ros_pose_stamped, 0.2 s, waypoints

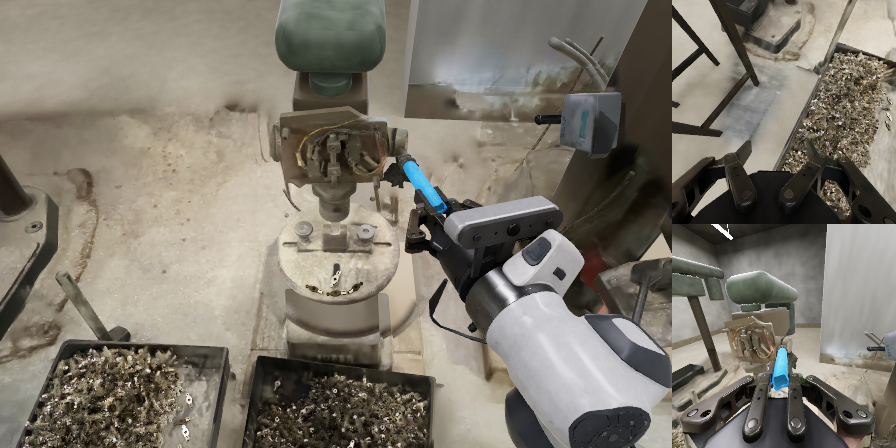R 394 -310 765, 98 -12 -18, -13 -99 -5, 22. L 342 535 372, 45 -1 -89, 3 -100 2, 88. Camera 15 -9 1259, 60 -26 -76, -40 -92 0
right_pose: {position: {x: 0.3936, y: -0.3102, z: 0.7654}, orientation: {x: 0.765, y: -0.066, z: 0.641, w: 0.023}}
right_gripper: {position: 0.0220}
left_pose: {position: {x: 0.3422, y: 0.5345, z: 0.3723}, orientation: {x: 0.973, y: 0.017, z: 0.232, w: 0.007}}
left_gripper: {position: 0.0878}

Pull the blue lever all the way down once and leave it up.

right_pose: {position: {x: 0.3982, y: -0.3146, z: 0.8014}, orientation: {x: 0.761, y: -0.079, z: 0.644, w: -0.001}}
right_gripper: {position: 0.0000}
